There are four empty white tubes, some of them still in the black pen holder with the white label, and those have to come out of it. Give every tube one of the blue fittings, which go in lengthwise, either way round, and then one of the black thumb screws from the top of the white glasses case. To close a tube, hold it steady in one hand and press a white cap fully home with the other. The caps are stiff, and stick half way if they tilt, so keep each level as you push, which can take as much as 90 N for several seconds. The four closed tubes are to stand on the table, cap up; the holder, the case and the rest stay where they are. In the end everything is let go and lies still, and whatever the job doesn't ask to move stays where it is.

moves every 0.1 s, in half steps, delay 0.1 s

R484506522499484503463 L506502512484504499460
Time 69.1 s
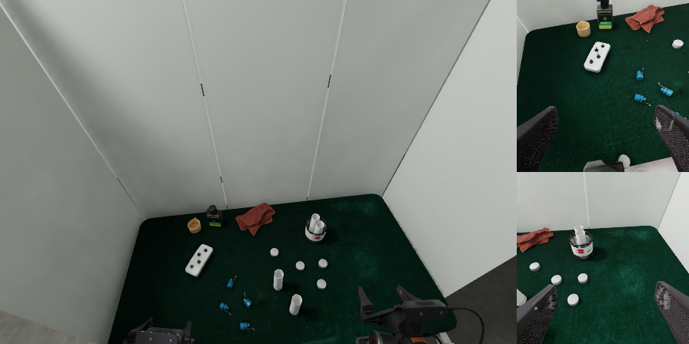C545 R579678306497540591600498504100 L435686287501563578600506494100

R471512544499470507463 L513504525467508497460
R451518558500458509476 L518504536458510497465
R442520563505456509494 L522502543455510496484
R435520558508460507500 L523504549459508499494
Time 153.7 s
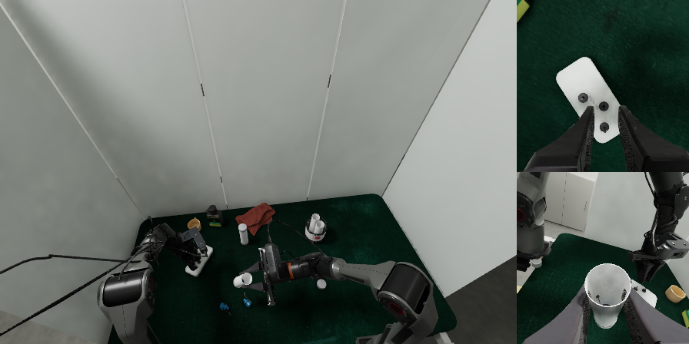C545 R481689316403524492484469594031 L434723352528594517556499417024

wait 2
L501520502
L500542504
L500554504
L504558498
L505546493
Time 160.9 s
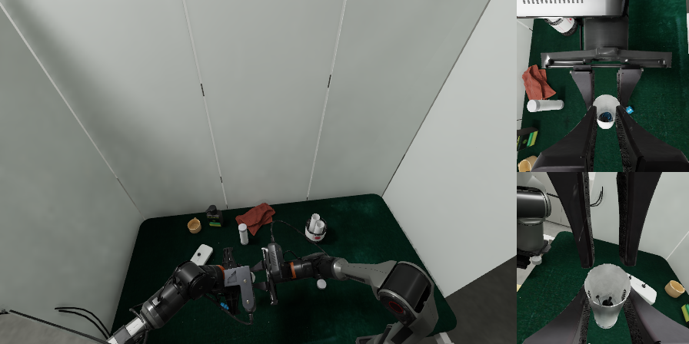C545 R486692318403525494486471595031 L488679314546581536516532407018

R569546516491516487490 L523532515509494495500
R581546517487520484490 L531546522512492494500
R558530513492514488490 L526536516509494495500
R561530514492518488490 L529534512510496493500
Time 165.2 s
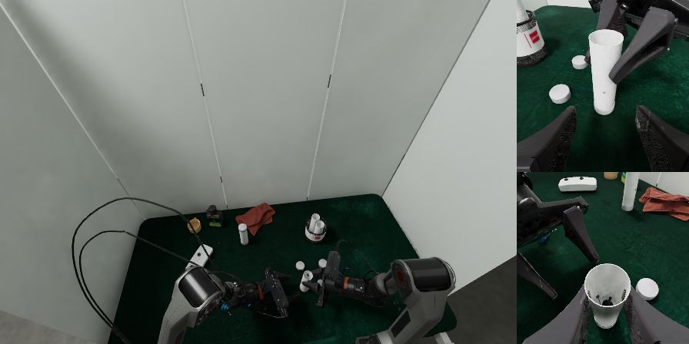C545 R535723329422550537542500591033 L527728325584543532535500406061

R499500498500500500522 L550522519
R494484505505500506505 L553530516
R511462499506498508500 L545532513498498505500
R525440487505496511500 L541526515
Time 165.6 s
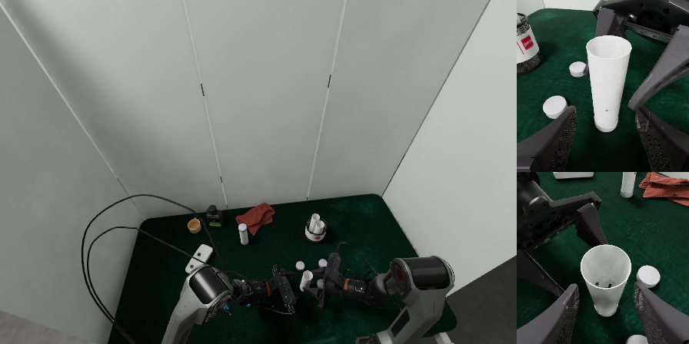C545 R538726328424554536543501590056 L535731328585542531534501406061

R542458472497498495500 L530520511
R548488462492498479500 L522520507
R553520475489510470500 L510516502
R558538495488524468500 L504514500
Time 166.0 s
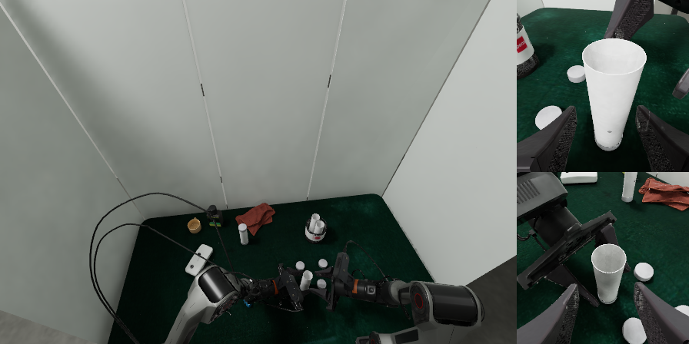C545 R543721324425557534542501591056 L540732330585542532535501406061

R559538515491536473500 L501510497
R560532525491542478500 L501510497
R554520531492548484500 L500510496
R549512534494550488500 L500508496
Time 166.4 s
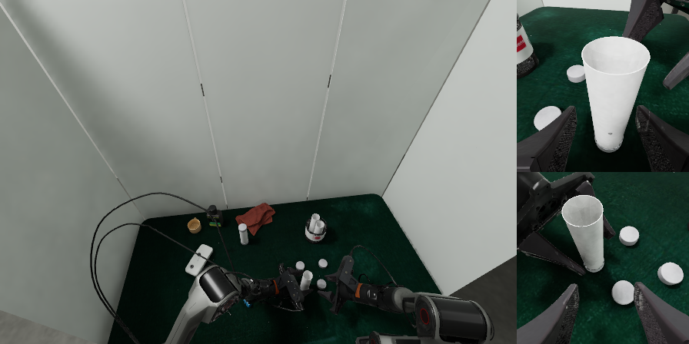C545 R553727325442570541558500582056 L540733330585542532535501406061

R536502531495550494500 L499506498497500504460
R530496532495550498500 L499504498498500501460
R519488528494550505500 L500502500498500501460
R514484527493552508500 L500500500500500500469
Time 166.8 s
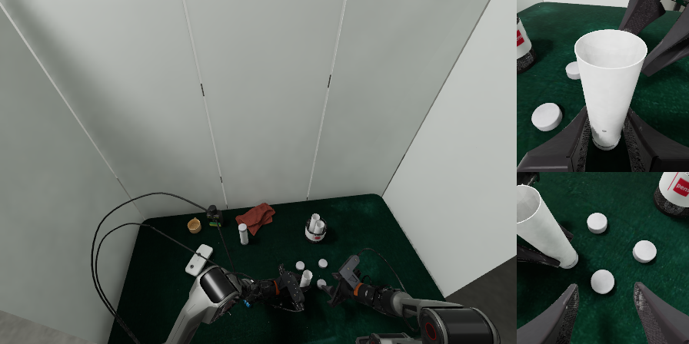C545 R558729330459575551579502561056 L540734330584544532536500407031

R508480525492552511500 L500500500500500500469
R505476527491550513500 L500500500500500500469
R502472530488548513500
R497468533487546514500
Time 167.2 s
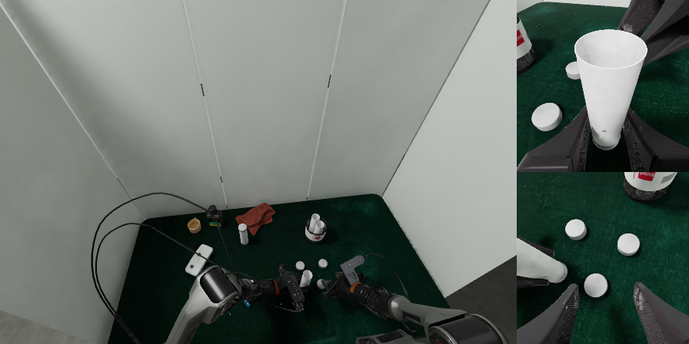C545 R559727332470577556592509538056 L540734330584544532536500407031

R494466532481546512500
R494466532476546510500
R490466532472542507500
R488468529470538506500
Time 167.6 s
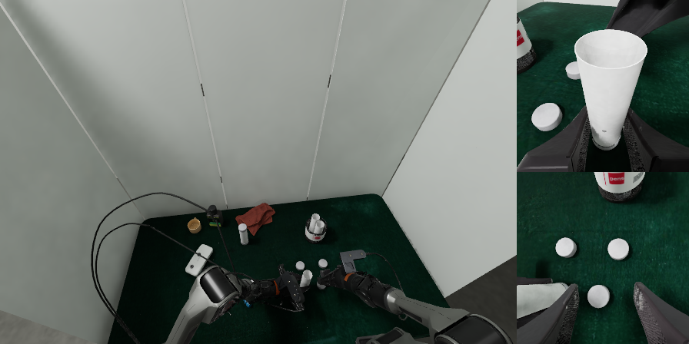C545 R559724336478582553598516515056 L540734330584544532536500407031

R480480526465534507500
R472490525463532503500
R464504525462528501500
R457514526462528499500
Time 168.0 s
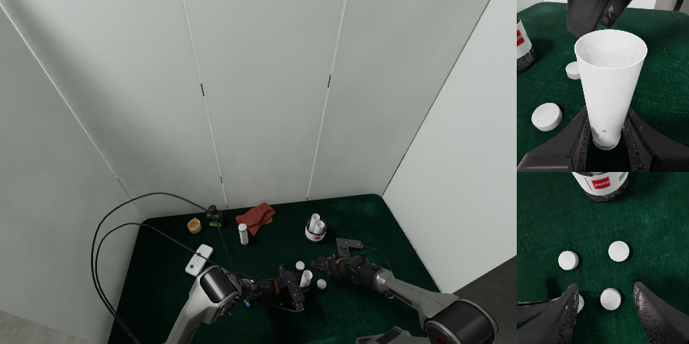C545 R556721341486591539598518493056 L540734330584544532536500407031

R451522523462530499500
R446528521462530497500
R446526518466528495500
R450522516470524493500
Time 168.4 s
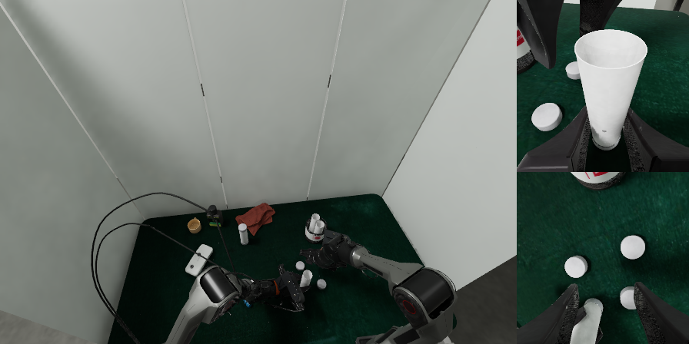C545 R548726345493598521596513473056 L540734330584544532536500407031

R457516513475522495500
R472506507483514497500
R478504505487512497500
R478502505489510497500
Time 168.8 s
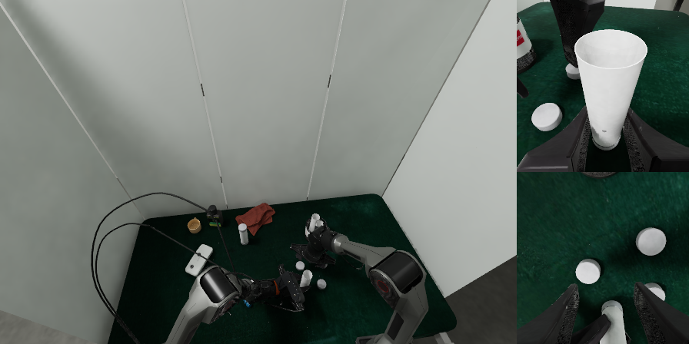C545 R542730348498600509592506462056 L540734330584544532536500407031

R476504506489510497500
R478502505490510498500
R480502506490508498500
R480500506490508498500
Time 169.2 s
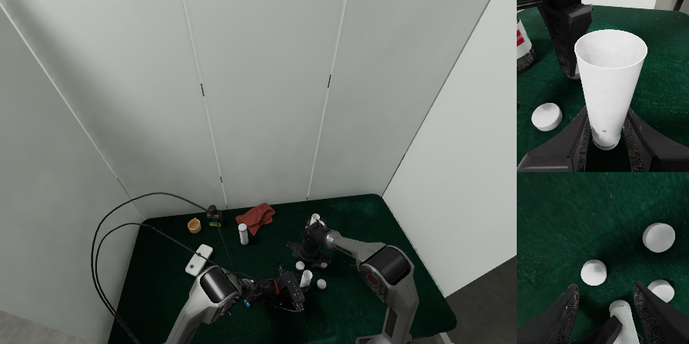C545 R540732349500600503591501458056 L540734330584544532536500407031

R479500504490508498500
R481498503493506499500
R487496500
R491494500
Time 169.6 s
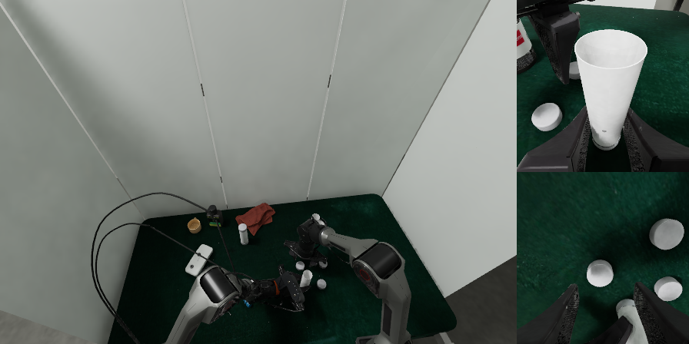C545 R538733350502600498589498454056 L540734330584544532536500407031

R493492499
R493492499
R493492499
R496494500
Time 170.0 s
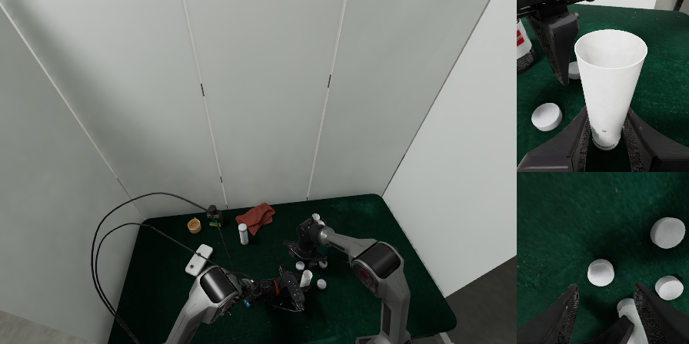C545 R537733349502600498589498454056 L540734330584544532536500407031

R496496502
R498496501
hold
hold
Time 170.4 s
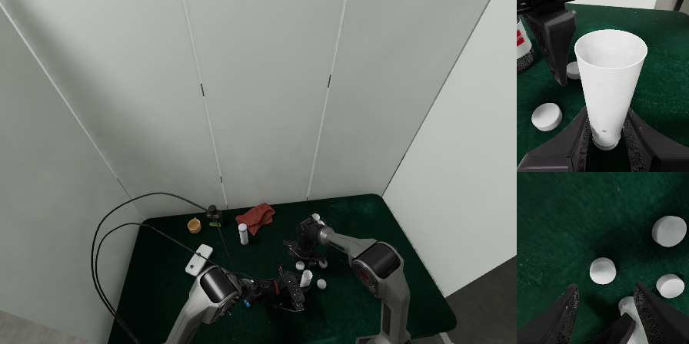C545 R537732349501600498589498454056 L540734330584544532536500407031

hold
R497522499
R496546500502498499500
R496560500
R497564499
R501552502
R503542501
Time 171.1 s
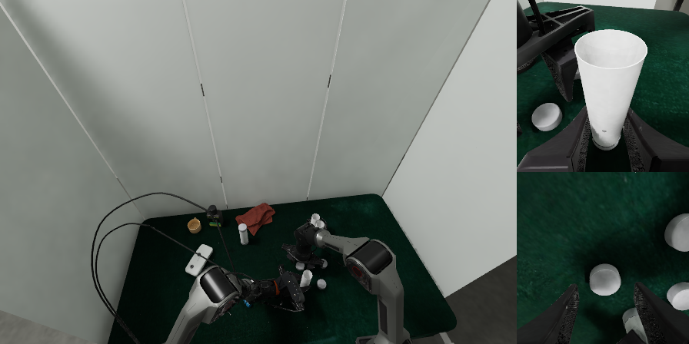C545 R536740349502600497589497454056 L540734330584544532536500407031

R504528503
R504518500
R504510500
R504508500
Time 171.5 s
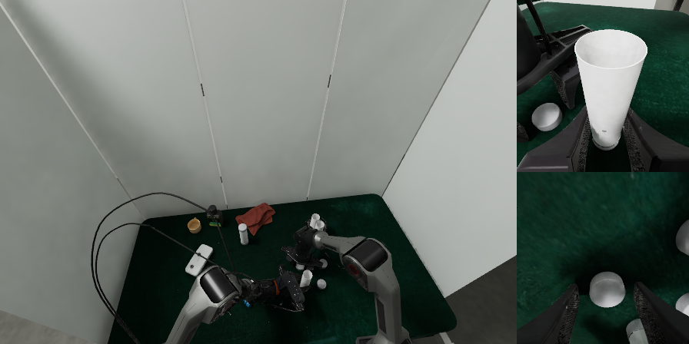C545 R536743349501600497589498454056 L540734330584544532536500407031

R504508500
R504508500
R504508500500498500460
R504506500500498500460
R503502501500500500460
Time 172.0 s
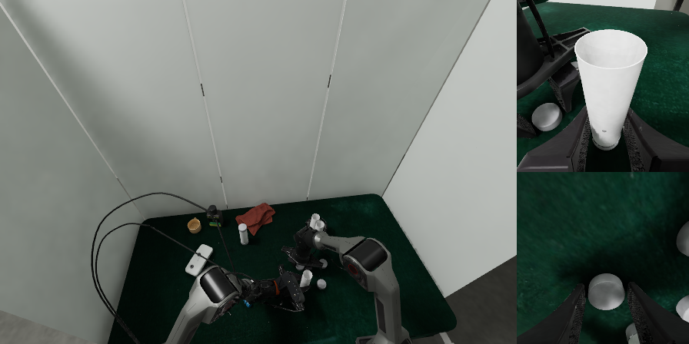C545 R536744349502600498589497454038 L540734330584544532536500407031

R503500501500500500468
R503500501500500500468
R503500501500500500468
R500472500
R500444500503502501490
R499408498507508505490
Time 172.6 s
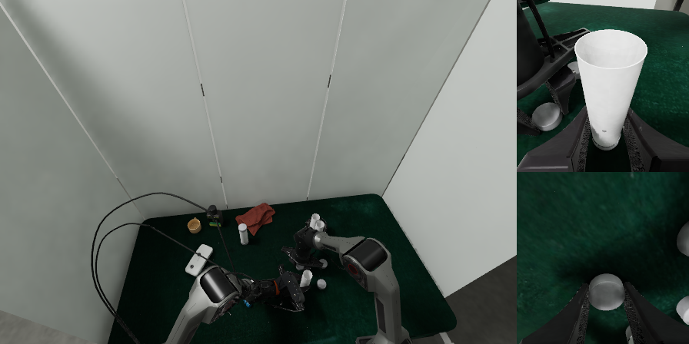C545 R536743349502600498589498454034 L540734330584544532536500407031

R498382496511516508490
R497370486513524512490
R498368474514532513490
R497374459512536514490
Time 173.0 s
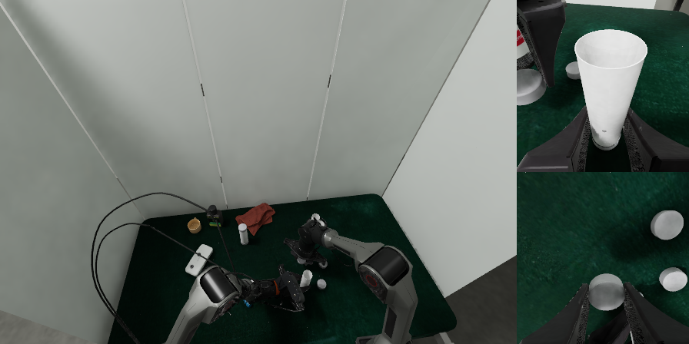C545 R536726349497600505585505447034 L540734330584544532536500407031

R497382450507540514490
R501406441500544509490
R505426435496546505490
R509462435487540497490
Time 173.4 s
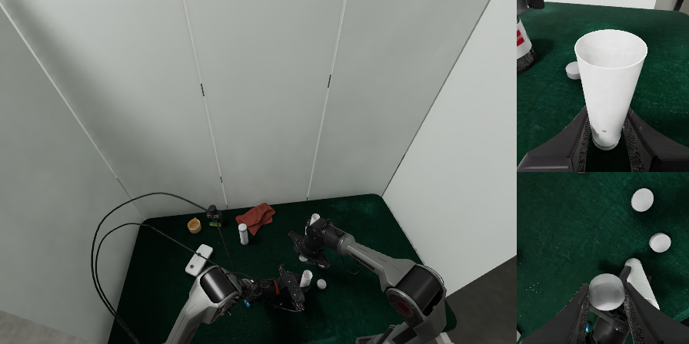C545 R535708341492599511568513428034 L540734330584544532536500407031

R512484440486534494490
R513498451485526492490
R511498465490518494490
R507500474494512496490
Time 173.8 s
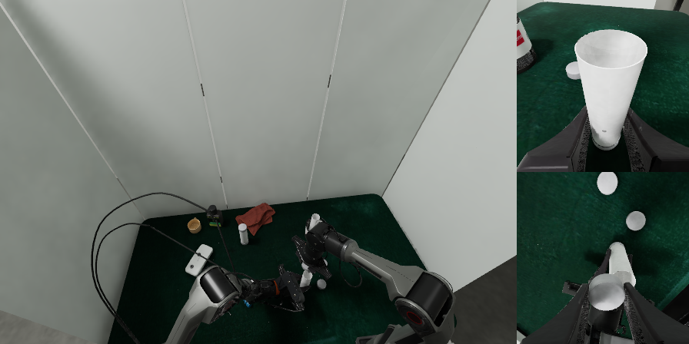C545 R536707334497600505557506418034 L540734330584544532536500407031

R507502478494510496490
R505504479494508496490
R504504482494508496490
R503506480494508496490
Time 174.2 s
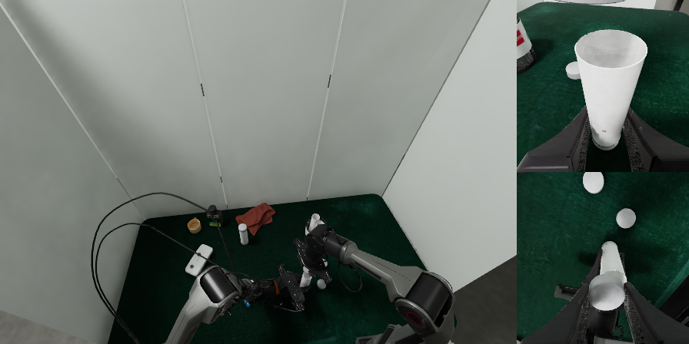C545 R537709331499600503553503415034 L540734330584544532536500407031

R505508479493508495490
R504510482491506496490
R503506485494504496490
R503502487495504498490
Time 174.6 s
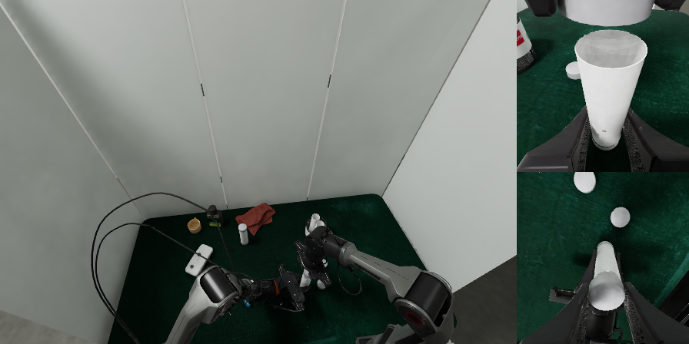C545 R538710330500600501551501414034 L540734330584544532536500407031

R501500488
R500498491
R500498491
R500498491
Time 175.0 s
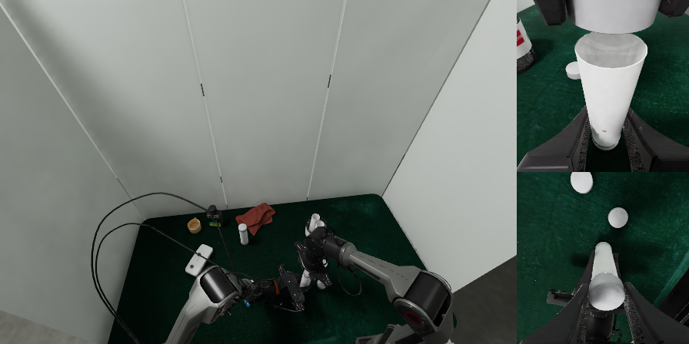C545 R538711329501600500550500413034 L540734330584544532536500407031

R498498492
R499498494
hold
hold
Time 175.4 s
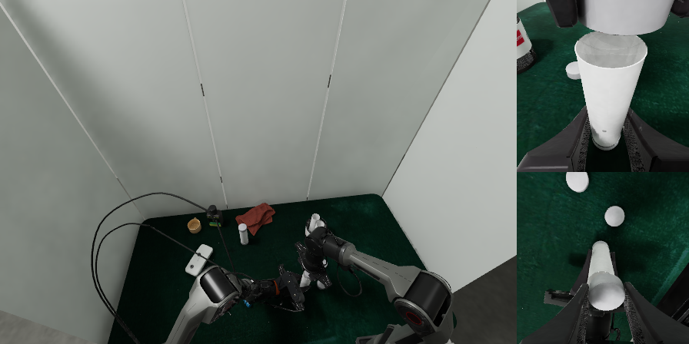C545 R538711328501600498549498413034 L540734330584544532536500407031

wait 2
R496502505
R491504509
R491506509
R493504508
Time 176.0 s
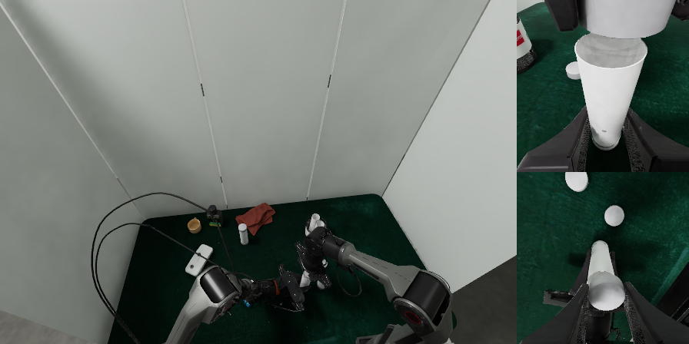C545 R538711328501600498549498413034 L540734330584544532536500407031

R494502505
R494500505
R494500505
R495500507
R496500505
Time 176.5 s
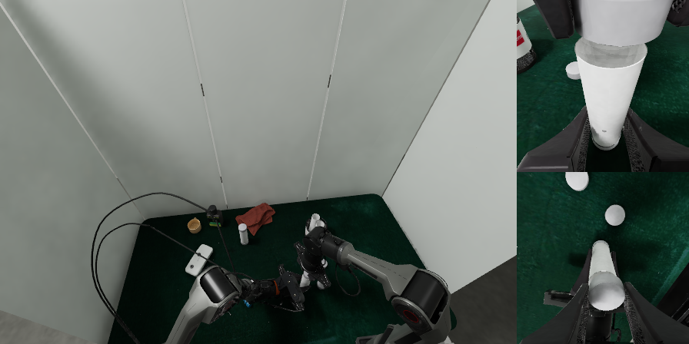C545 R538711329501600498549497413034 L540734330584544532536500407031

R497500504
R497500504
hold
hold
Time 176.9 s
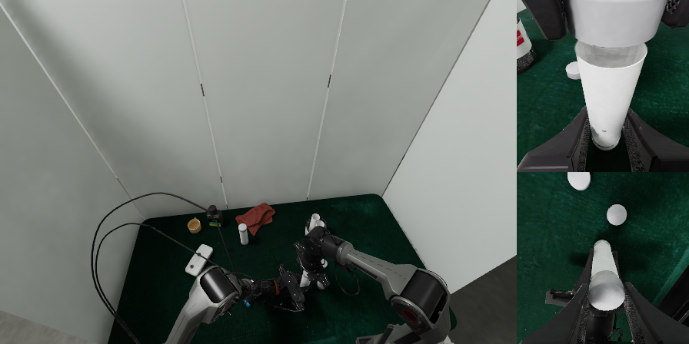C545 R537711329501600498549498413034 L540734330584544532536500407031

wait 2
R500504500
R500508500
R500510500
R504512498
R504512495
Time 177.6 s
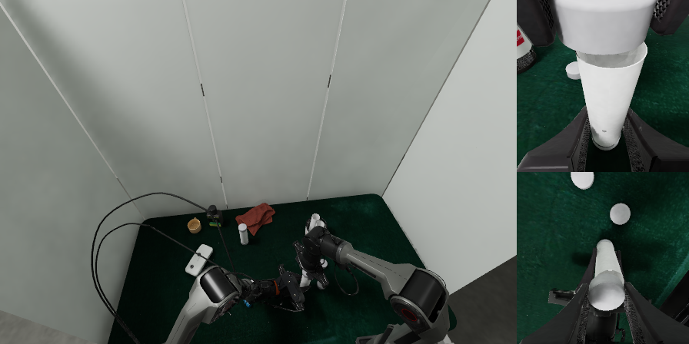C545 R536712330500600499549499413034 L540734330584544532536500407031

R506510495
R506510495
R506510495
R506516495
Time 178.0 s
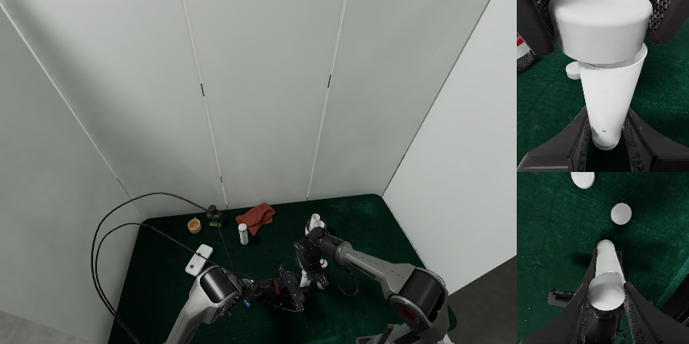C545 R536712330500600499549500413034 L540734330584544532536500407031

R506520495
R506526495
R506530495
R508528494
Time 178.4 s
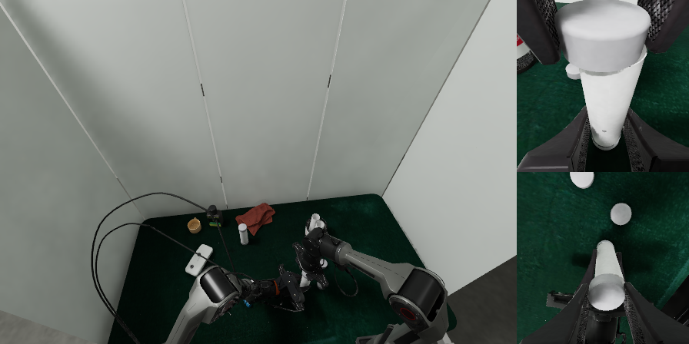C545 R536713330500600499549499413034 L540734330584544532536500407031

R508536494
R508544494495500496490
R508542494
R506548495
R506554495
R506552495
R506556495
R506564495495500496490
R506564495495500496490
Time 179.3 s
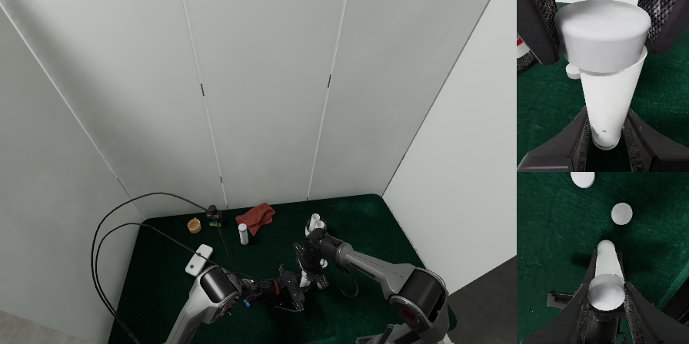C545 R536713330499600500549500413034 L540734330584544532536500407031

R508570494495500496490
R508578494495500494490
R500500500500500500490
R500500500
R503510496
R503516496
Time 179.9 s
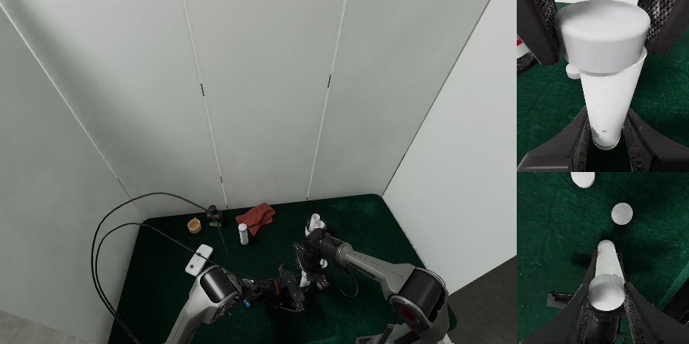C545 R536714330499600500549500413034 L540734330584544532536500407031

R503516496
R503502496495500496490
R503490496492498493490
R507490492492498493490
R515492486495498494490
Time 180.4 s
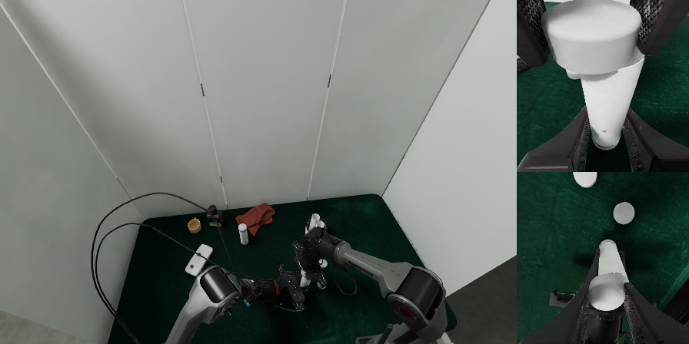C545 R536713331500600499549499413034 L540734330584544532536500407031

R515498486
R512498489
R511498490
R511496490
R511496490
R511496490
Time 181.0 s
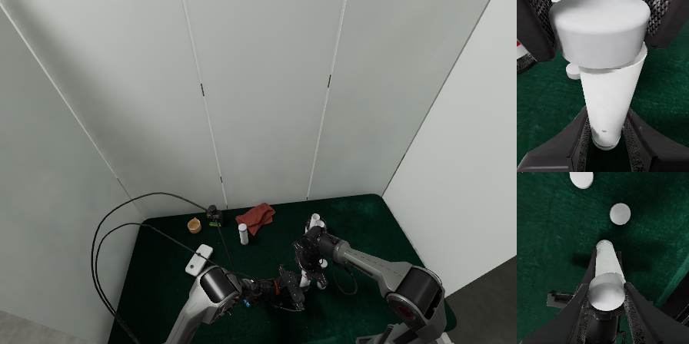C545 R536713330501600498549497413034 L540734330584544532536500407031

R507498492
R504498495
hold
hold
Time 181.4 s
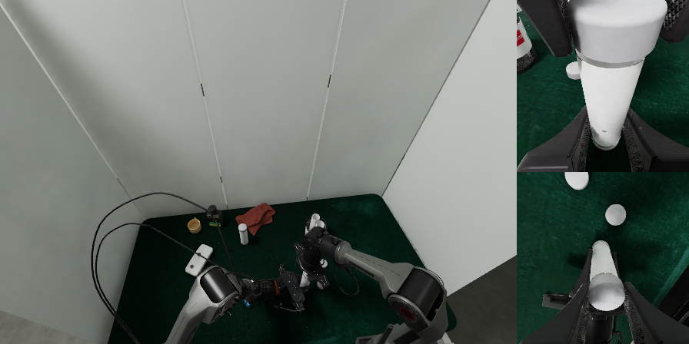C545 R537713329502600497549496413034 L540734330584544532536500407031

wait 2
R501504502
R501508502
R499510503
R498510505
R496508506
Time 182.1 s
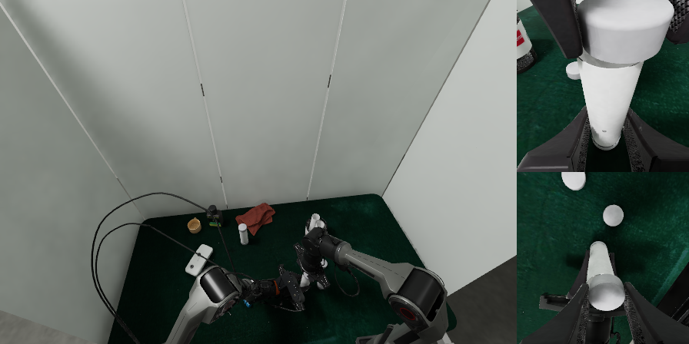C545 R538713328503600496549495413034 L540734330584544532536500407031

R496508506
R496506506
R496506506
R496506506
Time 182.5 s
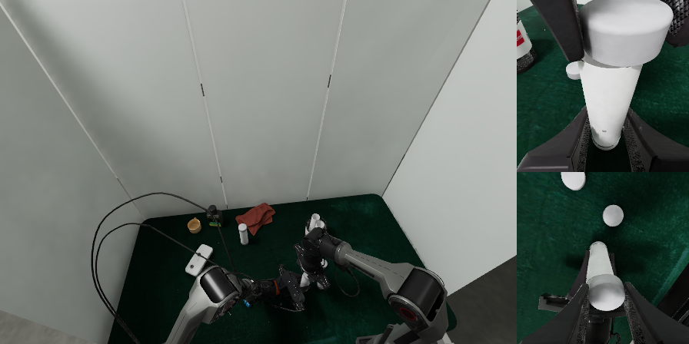C545 R538713328503600496549496413034 L540734330584544532536500407031

R498506505
R500504504
R499504503
hold
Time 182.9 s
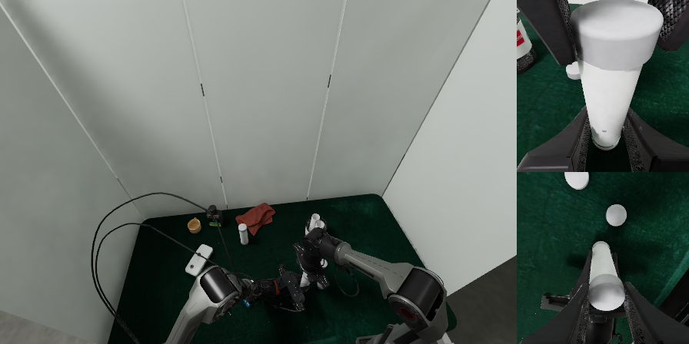C545 R537714329502600497550497413034 L540734330584544532536500407031

hold
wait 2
R500504500
R500508500
R500516500
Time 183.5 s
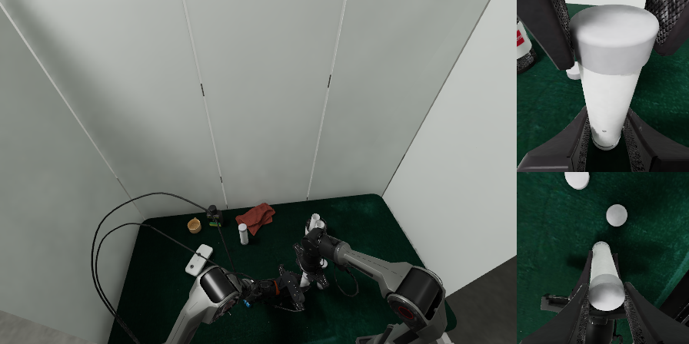C545 R537714329502600497550496413034 L540734330584544532536500407031

R502522499
R502526499
R504534495
R504532495
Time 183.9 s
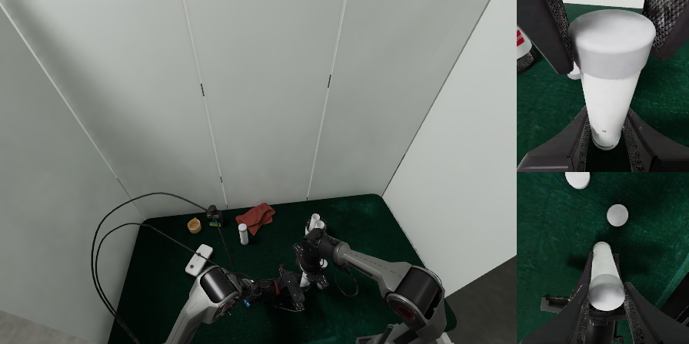C545 R537715329502600497550497413034 L540734330584544532536500407031

R503538496497500499490
R503544496
R503542496
R503548496496502497490
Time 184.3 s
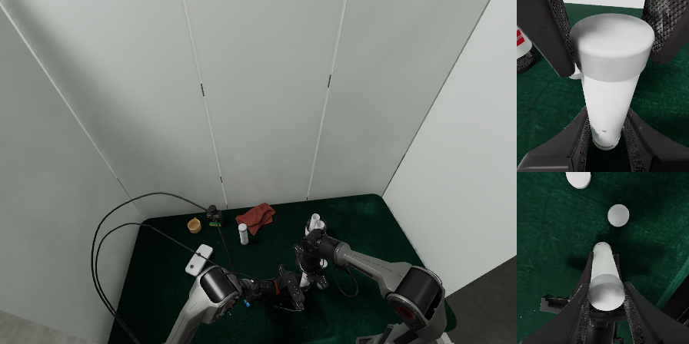C545 R537715329502600498550497414034 L540734330584544532536500407031

R503554496494502496490
R503550496
R503554496
R503560496
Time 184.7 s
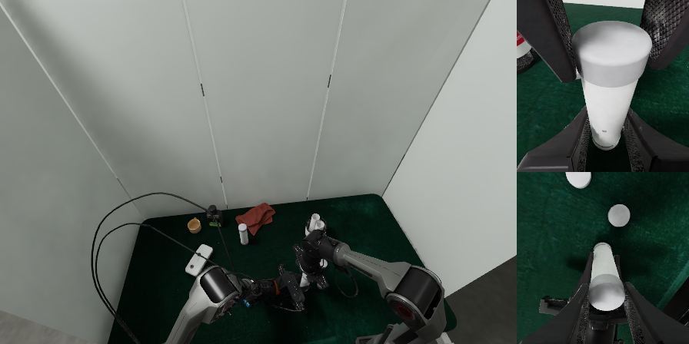C545 R537716329502600498550498414034 L540734330584544532536500407031

R503558496
R504562495495502496490
R504568495494502496490
R504566494494502496490
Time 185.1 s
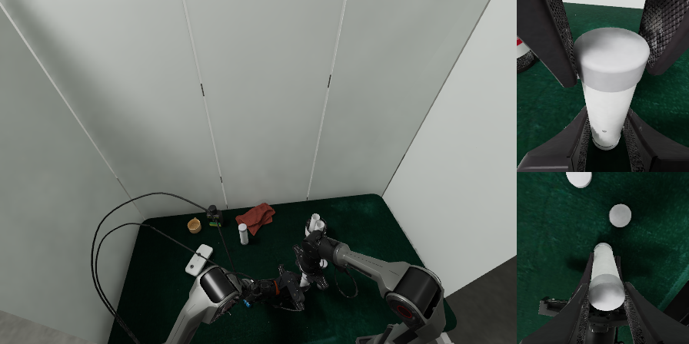C545 R537717329501600498550498414034 L540734330584544532536499407031

R505574493494502496490
R505582493493502495490
R500500500500500500490
hold
R502510499
R503516496
R503508496496500497524
R503500496496500497524
R503500496496500497519
